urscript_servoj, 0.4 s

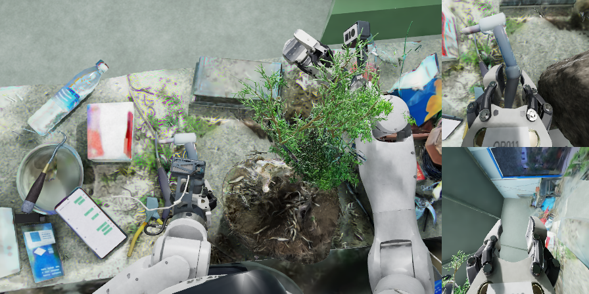R joints -70 -62 83 -71 37 -5 47, 595 -215 217, 71 66 22, 12 19 -97, 50. L joints 85 -73 -31 -118 90 47 -64, 350 17 59, 70 -16 -69, -23 -97 0, 33. Camera 130 -12 1257, 24 -3 -97, -11 -99 0
servoj([-1.2216, -1.0839, 1.4512, -1.2421, 0.6515, -0.0827, 0.8263]) # right
rq_move(154) # right
servoj([1.4881, -1.2721, -0.5459, -2.0611, 1.5702, 0.8118, -1.1250]) # left
rq_move(189) # left

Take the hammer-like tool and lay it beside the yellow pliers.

rq_move(153) # right
servoj([1.5003, -1.2852, -0.5470, -2.0370, 1.5847, 0.8058, -1.1161]) # left
rq_move(255) # left
